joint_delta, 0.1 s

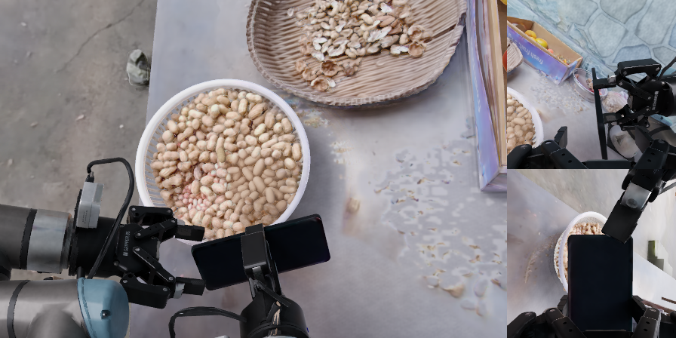R joints 118 -127 151 -161 -99 99, 279 39 250, 72 20 -67, 65 16 75, 78. L joints 93 -111 139 -101 -156 -111, 266 113 260, -7 -92 -39, -80 -19 58, 88. Camera 197 -59 1021, 24 14 -96, 3 -99 -14

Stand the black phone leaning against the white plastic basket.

R500500500500500500459 L511510512504464461500
